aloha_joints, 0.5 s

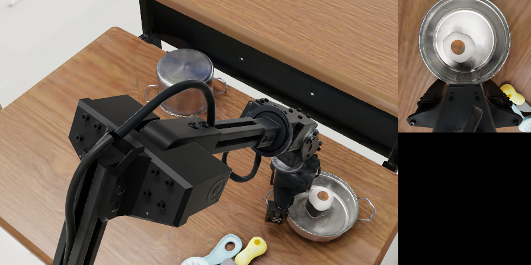R joints -6 29 7 3 52 57, 369 -32 25, 1 1 -100, -90 -43 -1, 51. Camera 24 -156 613, 50 37 -78, 60 -80 0
[-0.101, 0.500, 0.122, 0.050, 0.902, 0.989, 0.98]

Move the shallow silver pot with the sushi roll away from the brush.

[-0.056, 0.427, 0.183, 0.037, 0.912, 1.048, 1.00]
